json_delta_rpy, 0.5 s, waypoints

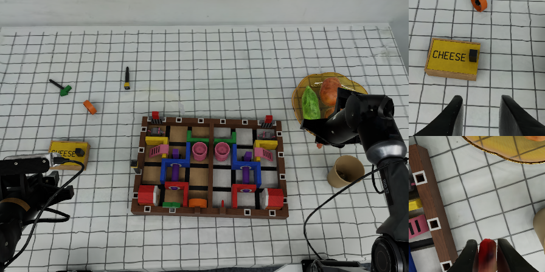R 304 -313 170, 19 -3 -98, -30 -95 -3, 13. L 206 300 234, 68 2 -74, 4 -100 0, 24. Camera 0 -2 866, 42 -3 -91, -4 -100 2

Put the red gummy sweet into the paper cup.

{"right": {"position": {"x": -43.0, "y": -94.3, "z": -16.5}, "rotation": {"roll": -0.3, "pitch": 0.1, "yaw": -34.6}, "grip": 0.00}, "left": {"position": {"x": 0.0, "y": -0.2, "z": 0.1}, "rotation": {"roll": -0.1, "pitch": 0.0, "yaw": 0.1}, "grip": 0.23}}
